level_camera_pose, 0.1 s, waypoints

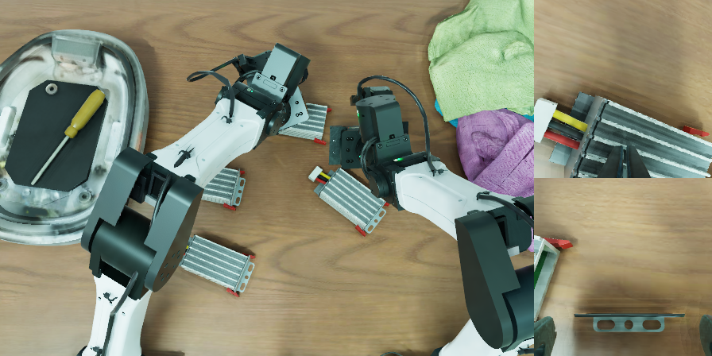R 175 872 388, -4 78 63, 100 0 6, 87. L 35 859 431, 20 86 46, 91 -34 23, 3. Camera 906, 1 94 33, 100 -1 0
R544718347496578563600500506087 L509715358520586546591466523003

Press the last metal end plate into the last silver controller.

R544719350496578563600500506088 L508717357520588544591467525004
